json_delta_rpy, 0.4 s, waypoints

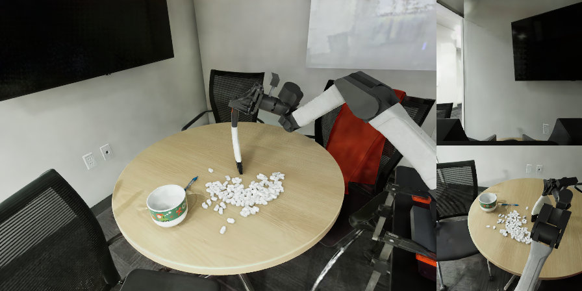R 643 -104 274, 85 39 37, 42 -91 -2, 33. Camera 214 567 548, 53 -69 -49, -82 -56 -10

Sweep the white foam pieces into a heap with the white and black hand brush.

{"arm": {"position": {"x": -18.4, "y": -15.8, "z": -18.2}, "rotation": {"roll": 0.8, "pitch": 1.5, "yaw": 0.2}, "grip": 0.42}}
